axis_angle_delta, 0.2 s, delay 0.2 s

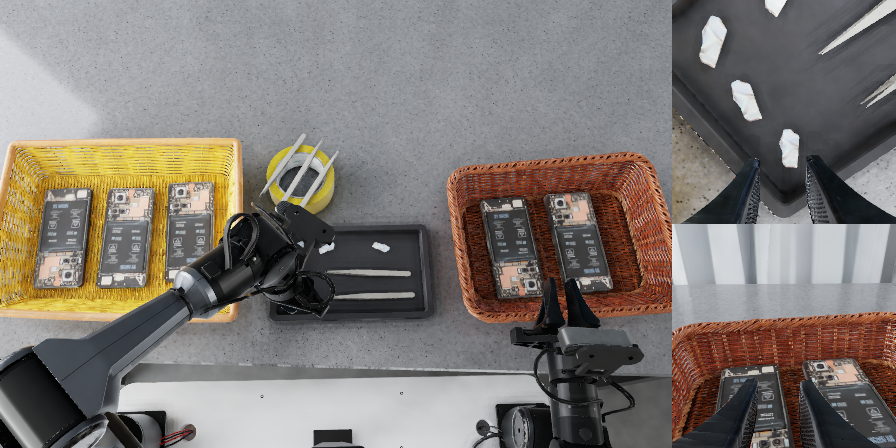R 182 -313 115, 99 -7 -10, -8 -100 -5, 22. L 206 61 44, 6 -5 -100, -60 -80 0, 26. Camera -1 4 861, 35 -2 -94, -2 -100 1

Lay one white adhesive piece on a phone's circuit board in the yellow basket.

right gripper: 2.1
left position: -1.0 0.2 0.5; rotation: 0.54 0.84 -0.03 2.2; gripper: 2.5
